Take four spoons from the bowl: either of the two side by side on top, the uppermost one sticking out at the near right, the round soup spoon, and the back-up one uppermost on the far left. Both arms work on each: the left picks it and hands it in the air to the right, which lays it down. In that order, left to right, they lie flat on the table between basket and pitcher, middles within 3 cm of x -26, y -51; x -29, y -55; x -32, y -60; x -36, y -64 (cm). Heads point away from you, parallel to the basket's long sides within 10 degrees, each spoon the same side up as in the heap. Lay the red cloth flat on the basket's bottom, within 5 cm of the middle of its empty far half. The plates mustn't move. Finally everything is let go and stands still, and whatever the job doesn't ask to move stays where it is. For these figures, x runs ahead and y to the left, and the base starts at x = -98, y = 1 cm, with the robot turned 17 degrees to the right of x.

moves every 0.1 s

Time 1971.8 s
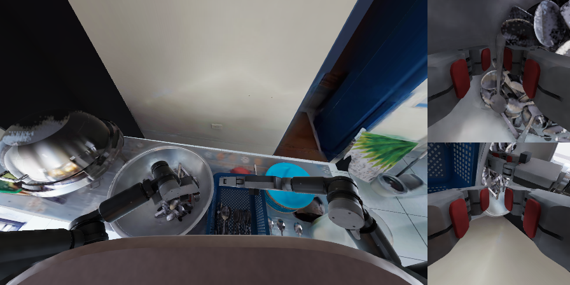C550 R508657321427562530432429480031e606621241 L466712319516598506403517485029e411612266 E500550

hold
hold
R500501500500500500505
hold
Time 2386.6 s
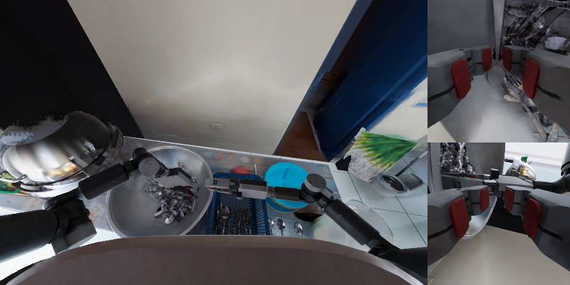C550 R492666321404519520479403491032e612622250 L470711327541591498409541510025e396607279 E500550

hold
hold
R500500500500500500507
hold
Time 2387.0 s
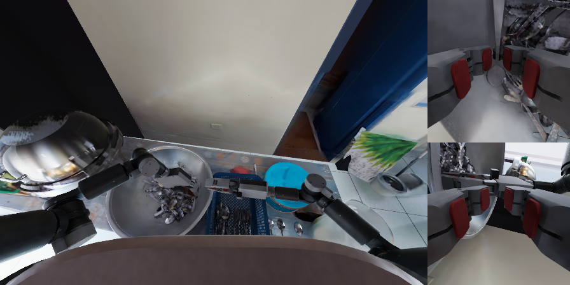C550 R492666321404519520479403491028e612622250 L470711327541591498409541510023e396607279 E500550

hold
R500500500500500500505
hold
hold
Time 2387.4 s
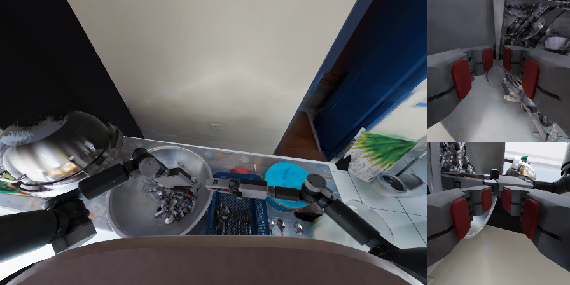C550 R492666321404519520479403491028e612622250 L470711327541591498409541510022e396607279 E500550

R500500500500500500505
hold
hold
hold
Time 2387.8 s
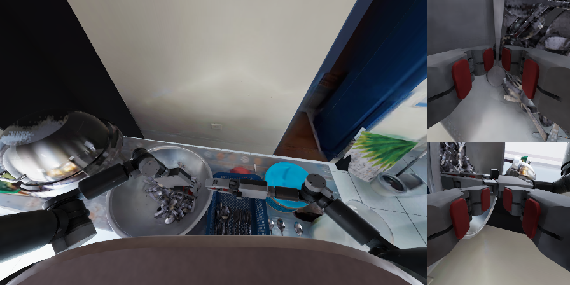C550 R492666321404519520479403491031e612622250 L470711327541591498409541510021e396607279 E500550

R500500500500500500505
hold
hold
R500501500500500500505
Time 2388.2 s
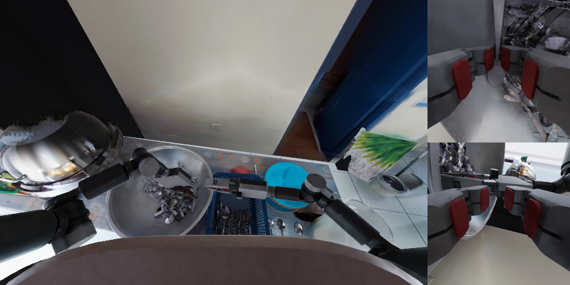C550 R492666322404519520479403491033e612622250 L470711327541591498409541510020e396607279 E500550

hold
hold
hold
R500500500500500500505
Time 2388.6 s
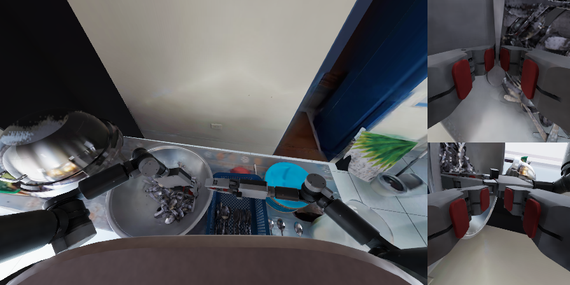C550 R492666321404519520479403491030e612622250 L470711327541591498409541510023e396607279 E500550

L500500500500500500505
hold
R500501500500500500505
hold
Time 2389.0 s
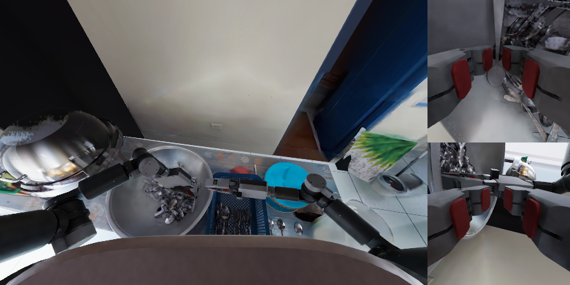C550 R492666321404519520479403491027e612622250 L470711327541591498409541510025e396607279 E500550

hold
R500500500500500500506
hold
L500501500500500500505
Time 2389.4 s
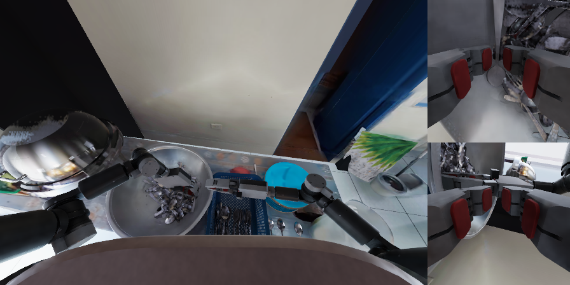C550 R492666321404519520479403491028e612622250 L470711327541591498409541510025e396607279 E500550

R500500500500500500505
hold
L500500500500500500505
hold
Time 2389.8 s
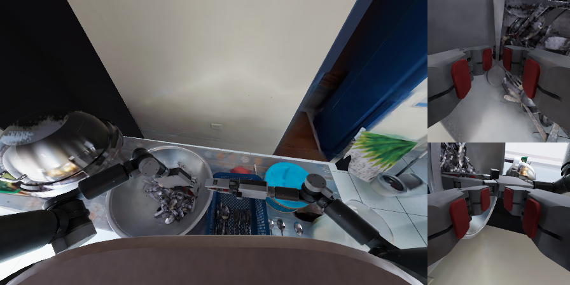C550 R492666321404519520479403491031e612622250 L470711327541591498409541510023e396607279 E500550

hold
hold
L500500500500500500505
R500501500500500500506
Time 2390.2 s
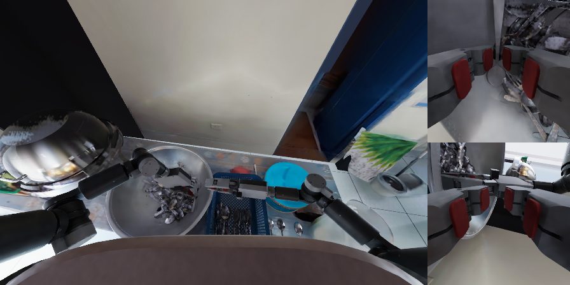C550 R492666321404519520479403491032e612622250 L470711327541591498409541510022e397607279 E500550

hold
L501501501500502501500
R500500500500500500505 L501502501499503501500
L502501501499503501500
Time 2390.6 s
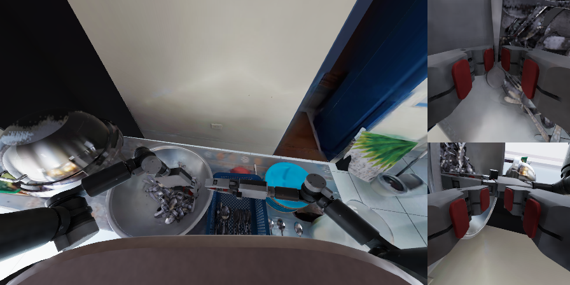C550 R492666321404519520479403491032e612622250 L470712327539592496409539512021e398605281 E500550

L501502501499503501500
R500500500500500500505 L502501501499503501500
L502501501499503501500
hold
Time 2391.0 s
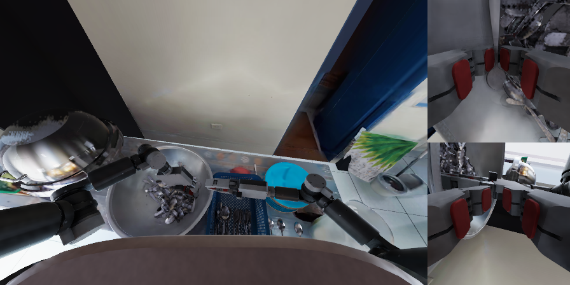C550 R492666321404519520479403491029e612622250 L471713327537592493409538516023e403602284 E500550

hold
hold
hold
hold
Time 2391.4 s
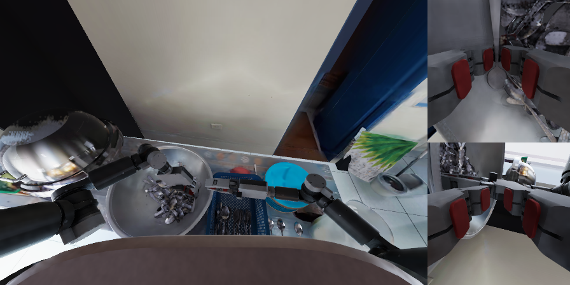C550 R492666321404519520479403491031e612622250 L471713327537592493409538516024e403601284 E500550

hold
hold
hold
R500501500500500500505
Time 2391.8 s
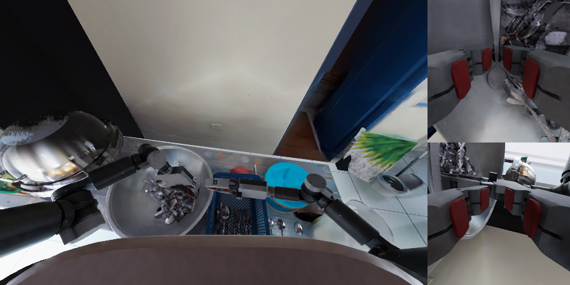C550 R492666321404519520479403491031e612622250 L471713327537592493409538516025e403601284 E500550

hold
hold
R500500500500500500506
hold
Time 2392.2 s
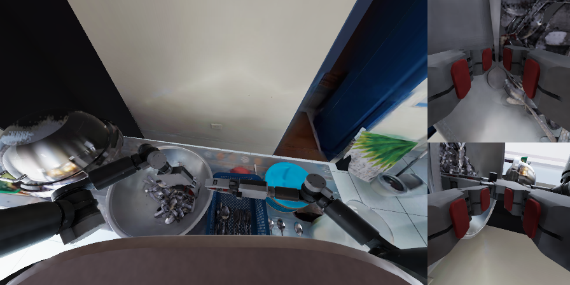C550 R492666321404519520479403491028e612622250 L471713327537592493409538516024e403601284 E500550

hold
R501500500500500500506
hold
hold
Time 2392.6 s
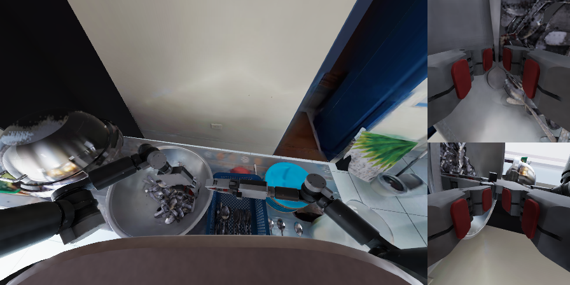C550 R492666321404519520479403491028e612622250 L471713327537592493409538516022e403601284 E500550

R500501500500500500506
hold
hold
hold
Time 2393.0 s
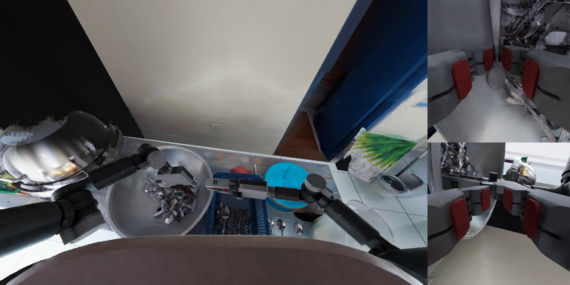C550 R492666321404519520479403491031e612622250 L471713327537592493409538516021e403601284 E500550

R500500500500500500505
hold
hold
R500500500500500500506
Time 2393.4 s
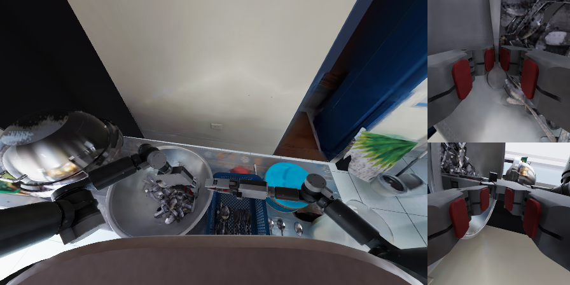C550 R492666321404519520479403491032e612622250 L471713327537592493409538516022e403601284 E500550

L500501499
L500501499499499500500
R500500500500500500505
L500501499
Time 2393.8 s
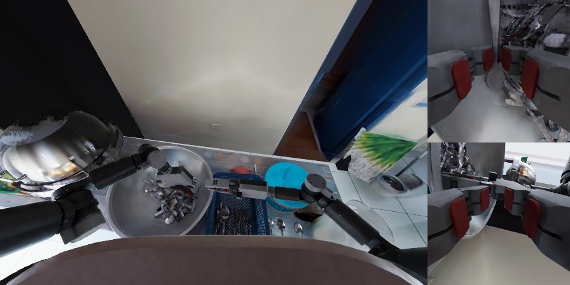C550 R492666321404519520479403491028e612622250 L471713327537592492409538515024e403601284 E500550

L500502500
L501502500
hold
L500501500
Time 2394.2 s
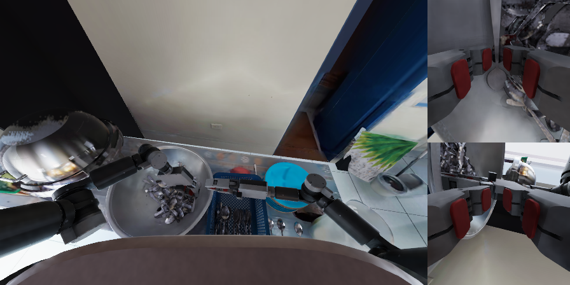C550 R492666321404519520479403491027e612622250 L471713327537592492409538515026e404601284 E500550

L500501500
R500501500500500500505 L500502499
hold
L501501500
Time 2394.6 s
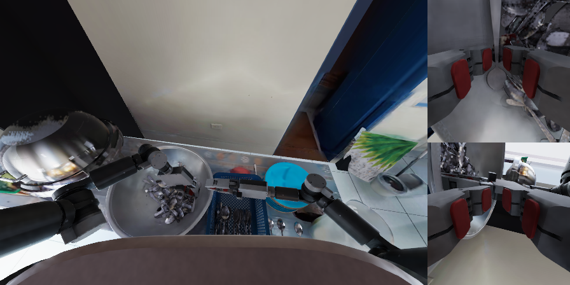C550 R492666321404519520479403491029e612622250 L471714327538592493409538515023e404601284 E500550

R500500500500500500506
L500502500
hold
R500500500500500500506
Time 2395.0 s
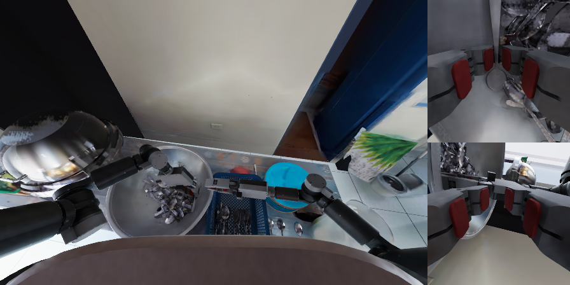C550 R492666321404519520479403491033e612622250 L471714327537592492409538515022e404601284 E500550

L501501500
hold
R500501500500500500506 L500501500
L500502500
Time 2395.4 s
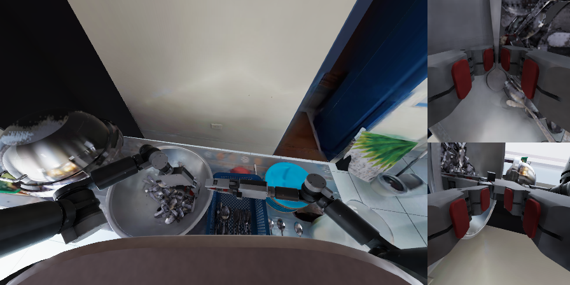C550 R492666321404519520479403491028e612622250 L471714327538592492409538515023e404601285 E500550

L501502500
R500500500500500500506
L500501500
L500500500
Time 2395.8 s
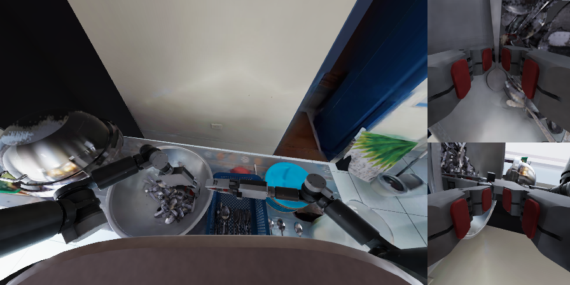C550 R492666321404519520479403491029e612622250 L472715327538592493409538515024e405601285 E500550

L500500500
hold
hold
hold
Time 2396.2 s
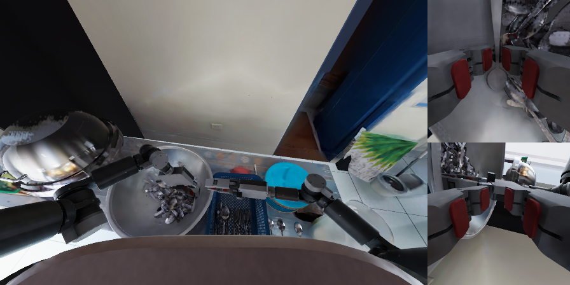C550 R492666321404519520479403491032e612622250 L472714327538592493409538515024e405601285 E500550

hold
hold
hold
hold
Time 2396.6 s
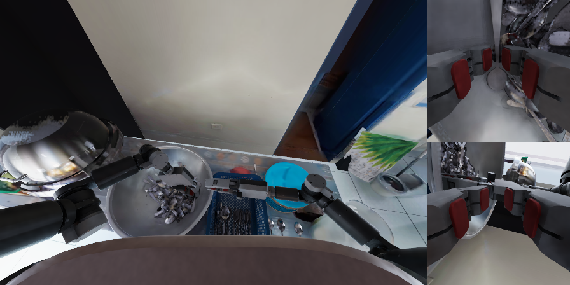C550 R492666321404519520479403491030e612622250 L472714327538592493409538515024e405601285 E500550

hold
hold
R500500500500500500505
hold
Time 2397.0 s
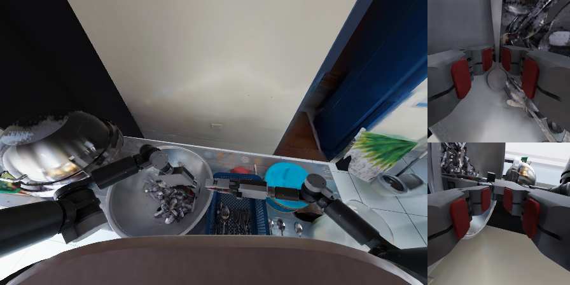C550 R492666321404519520479403491027e612622250 L472714327538592493409538515024e405601285 E500550

hold
R500500500500500500507
hold
hold
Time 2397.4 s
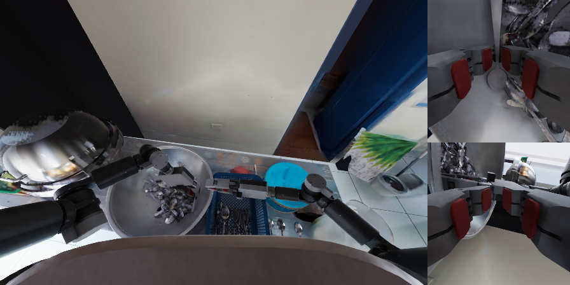C550 R492666321404519520479403491029e612622250 L472714327538592493409538515024e405601285 E500550

R500500500500500500506
hold
hold
R500501500500500500507
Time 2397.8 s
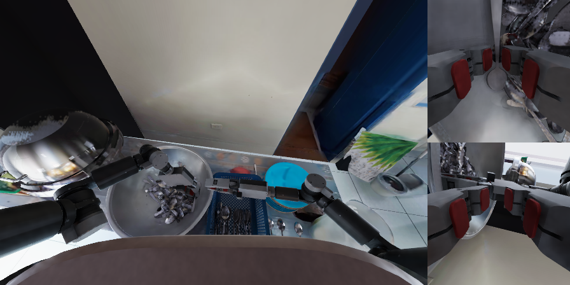C550 R492666321404519520479403491032e612622250 L472714327538592493409538515024e405601285 E500550

hold
hold
hold
hold
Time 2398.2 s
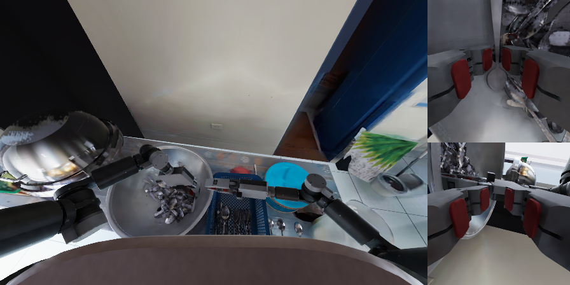C550 R492666321404519520479403491030e612622250 L472714327538592493409538515024e405601285 E500550

hold
hold
hold
hold
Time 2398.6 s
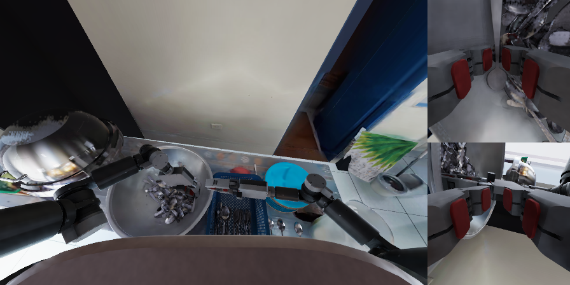C550 R492666321404519520479403491028e612622250 L472714327538592493409538515024e405601285 E500550

hold
R500500500500500500505
hold
hold
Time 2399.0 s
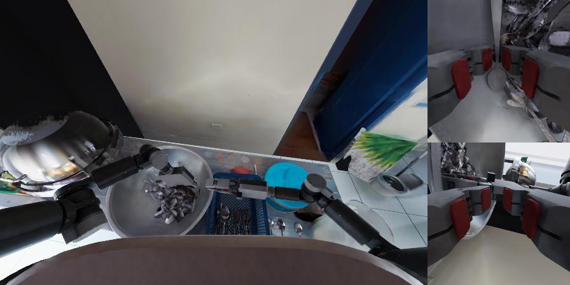C550 R492666321404519520479403491030e612622250 L472714327538592493409538515024e405601285 E500550

R500500500500500500505
hold
hold
R500500500500500500507
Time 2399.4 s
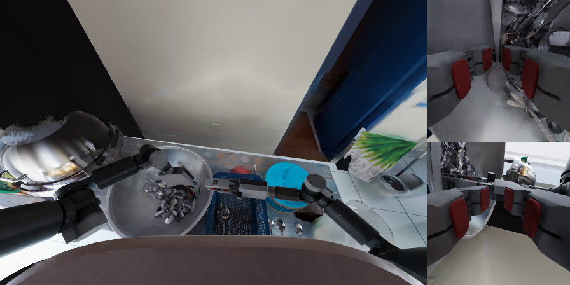C550 R492666321404519520479403491032e612622250 L472714327538592493409538515024e405601285 E500550

hold
hold
R500500500500500500505
hold
